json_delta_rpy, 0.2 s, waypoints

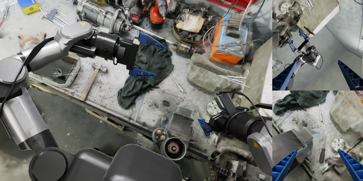R 376 -209 205, 25 37 -89, 78 -62 -4, 101. L 443 59 336, 14 -99 -8, 72 4 69, 100. Camera 141 10 996, 25 11 -96, 40 -92 0

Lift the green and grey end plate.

{"right": {"position": {"x": 27.9, "y": -1.4, "z": -37.7}, "rotation": {"roll": -1.0, "pitch": 4.0, "yaw": 1.4}}, "left": {"position": {"x": 0.0, "y": 0.0, "z": -0.2}, "rotation": {"roll": 0.0, "pitch": 0.1, "yaw": 0.0}, "grip": 1.00}}
